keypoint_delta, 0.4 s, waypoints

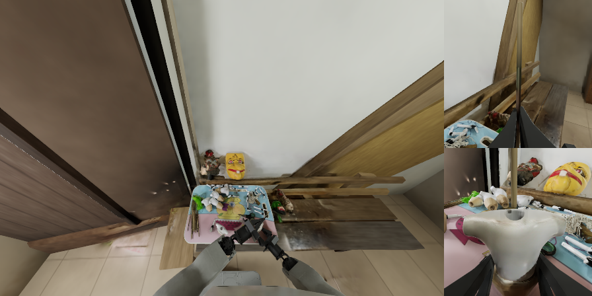R 220 903 198, -63 4 78, 78 1 63, 44. L 205 706 200, 87 -10 48, 48 -1 -88, 4. Base. Camera 957, 0 70 72, 100 0 0

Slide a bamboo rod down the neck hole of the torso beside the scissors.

R500500500505500504495500496 L500510500498501504503501496 B500500500
